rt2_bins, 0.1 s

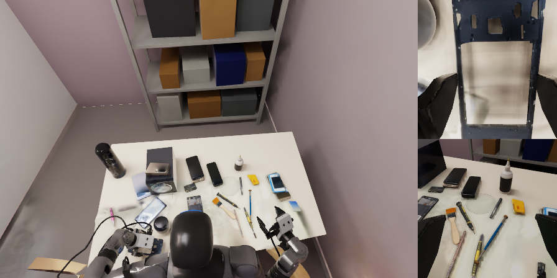R 169 -268 200, 88 40 -27, 41 -91 -3, 82. L 121 251 37, -3 -27 -96, -98 20 -3, 68. Camera -107 -44 1135, 57 -1 -82, -6 -100 -3

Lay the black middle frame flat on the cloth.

0 128 128 128 128 128 128 0 129 126 124 128 128 126 170
